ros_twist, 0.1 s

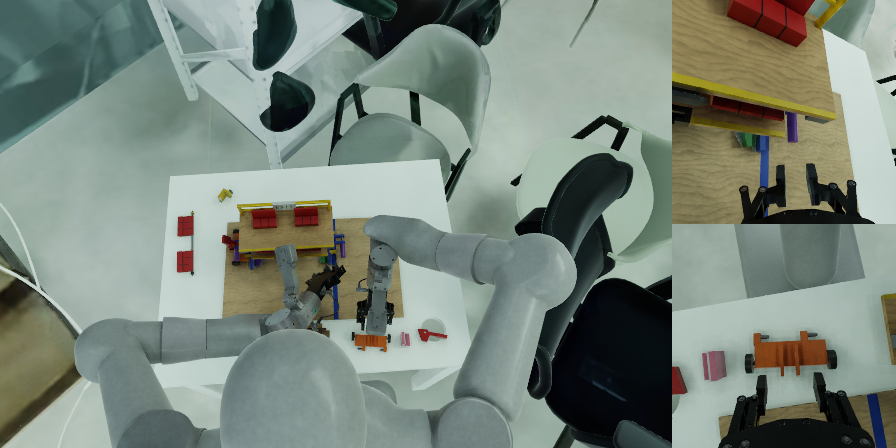R 274 -141 54, -50 8 -86, 14 99 1, 44. L 410 -45 86, 70 -40 -59, 0 -83 56, 20. Camera 18 -35 1278, 40 -2 -92, -7 -100 -1

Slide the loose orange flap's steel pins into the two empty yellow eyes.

right_twist: {linear: {x: -0.012, y: 0.001, z: -0.022}, angular: {x: 0.00, y: 0.00, z: 0.00}}
right_gripper: {position: 0.044}
left_twist: {linear: {x: 0.000, y: 0.000, z: 0.000}, angular: {x: 0.00, y: 0.00, z: 0.00}}
left_gripper: {position: 0.020}
